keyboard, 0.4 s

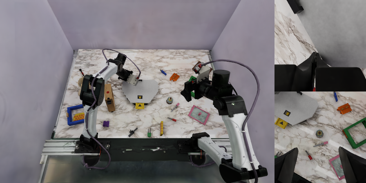R 269 662 395, -41 56 72, 87 0 49, 82. L -60 908 626, 49 86 13, -47 38 -80, 0. Camera 951, 1 87 50, 100 -1 0

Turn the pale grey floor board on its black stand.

L> a2 r13 w14 i1
